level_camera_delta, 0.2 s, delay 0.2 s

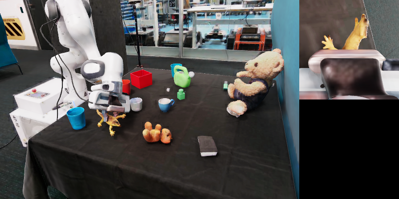R -197 465 733, -9 81 -58, -60 -51 -61, 24. Camera 542, -3 46 89, 100 7 0

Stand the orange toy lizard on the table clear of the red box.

R500511501500500500490
